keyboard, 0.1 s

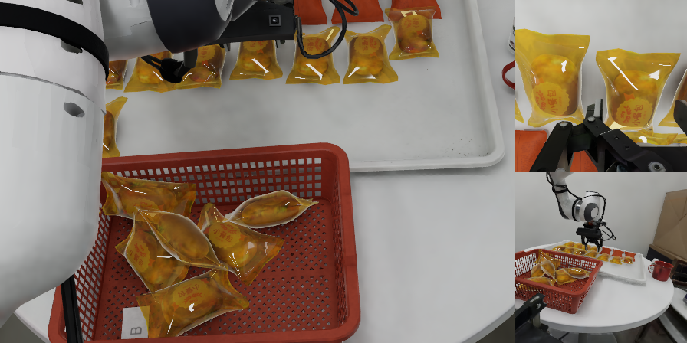R -101 804 921, 2 97 25, -100 1 4, 73. Camera 855, -9 76 64, 99 12 0

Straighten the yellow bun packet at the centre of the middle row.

> f4 w1 x1
